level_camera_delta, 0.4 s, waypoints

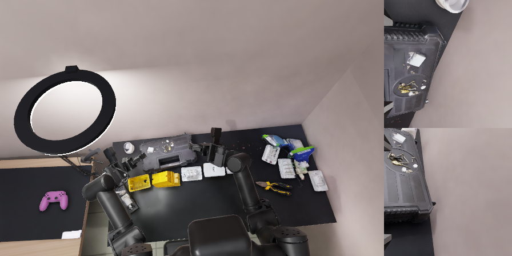R 0 1155 505, -57 60 56, 80 55 23, 96. L -301 1169 436, 44 59 67, 73 -67 11, 91. Camera 1298, -2 89 46, 100 2 0

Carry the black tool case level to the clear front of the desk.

R467538537487500516498 L509520524495497487499
